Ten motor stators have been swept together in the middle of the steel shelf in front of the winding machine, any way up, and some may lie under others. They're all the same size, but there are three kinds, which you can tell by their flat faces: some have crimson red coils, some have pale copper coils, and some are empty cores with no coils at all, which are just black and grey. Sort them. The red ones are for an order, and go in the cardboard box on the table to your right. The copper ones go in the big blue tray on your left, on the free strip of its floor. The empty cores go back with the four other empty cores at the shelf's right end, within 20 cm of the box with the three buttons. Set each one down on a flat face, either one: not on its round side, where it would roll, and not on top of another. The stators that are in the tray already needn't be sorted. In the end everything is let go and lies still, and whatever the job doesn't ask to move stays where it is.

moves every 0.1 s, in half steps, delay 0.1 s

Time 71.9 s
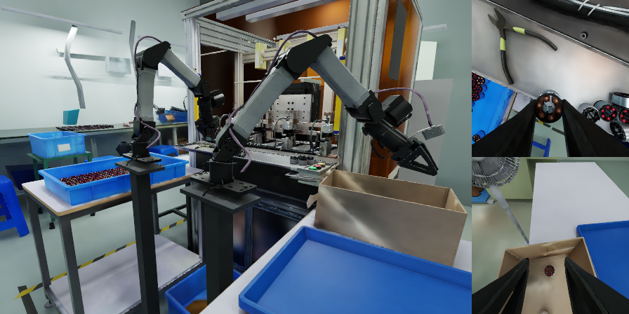C512 R632549408563558448438497422049 L465549554512592536594501466034

R498506498 L502468514510506488490
R498506498 L508468513510504488490
R498506498 L514466512510502488490
R498506498 L514466514508500489490
R498506498 L514468514508500489490
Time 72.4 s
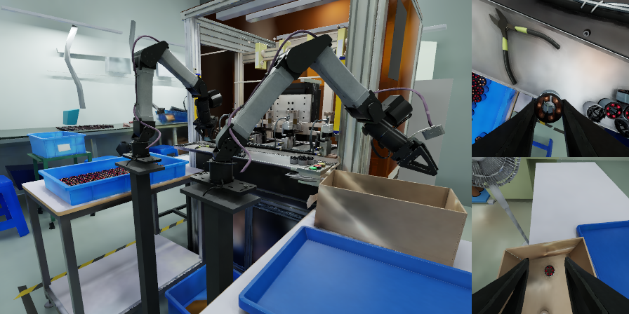C512 R632549408563558448438497422049 L463549554514592536593500464034

R498506498 L514468514508500489490
R498506500 L514470512509500491490
R498506500 L510476511507500493490
R498506498 L507486509
R498506498 L505492505
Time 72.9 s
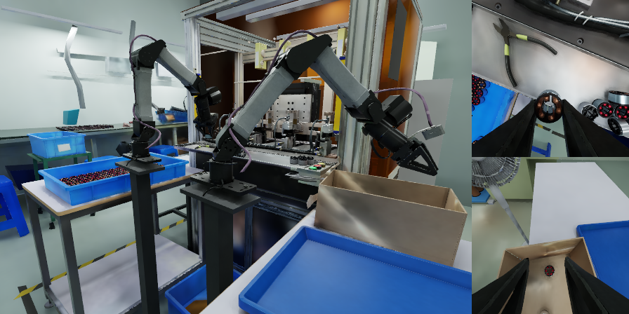C512 R632549408563558448438497422049 L464546555517591539593498464034

R498506498 L505494505
R498506500 L505496505
R498506500 L503496504
R498504500
R498504498
